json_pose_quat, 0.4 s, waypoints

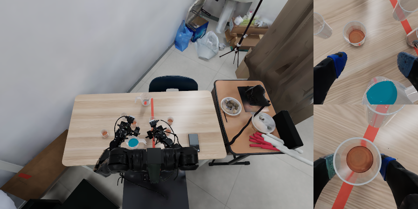R 310 -4 43, 52 24 -82, 42 -91 1, 49. L 309 139 136, 59 -27 -76, -42 -91 0, 70. Camera -171 5 1276, 50 -3 -87, -3 -100 2
{"right": {"position": [0.310, -0.004, 0.043], "rotation": [0.062, -0.931, -0.208, -0.295], "gripper": 0.049}, "left": {"position": [0.309, 0.139, 0.136], "rotation": [0.074, 0.917, -0.201, 0.337], "gripper": 0.070}}

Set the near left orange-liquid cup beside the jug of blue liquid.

{"right": {"position": [0.310, 0.000, 0.042], "rotation": [0.063, -0.931, -0.207, -0.295], "gripper": 0.047}, "left": {"position": [0.309, 0.139, 0.137], "rotation": [0.075, 0.917, -0.201, 0.337]}}
